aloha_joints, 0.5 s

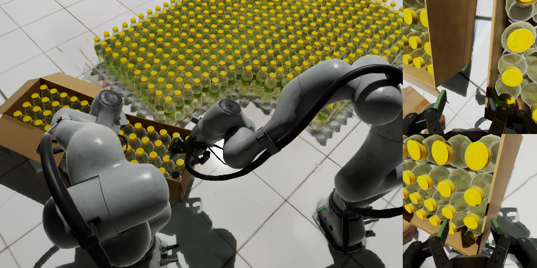R joints 10 16 55 -132 -6 168 87, 249 196 181, 3 47 -88, -33 -83 -46, 80. L joints 13 -29 -1 -164 37 146 12, 374 515 201, 19 40 -90, -41 -80 -44, 80. Camera -321 247 1191, 55 -12 -82, -19 -98 2
[0.233, -0.512, -0.020, -2.869, 0.647, 2.547, 0.209, 0.88, 0.167, 0.282, 0.952, -2.312, -0.101, 2.933, 1.524, 0.88]

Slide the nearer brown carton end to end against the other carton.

[0.254, -0.440, 0.018, -2.794, 0.662, 2.579, 0.270, 0.88, 0.262, 0.343, 0.878, -2.171, -0.130, 2.828, 1.547, 0.88]
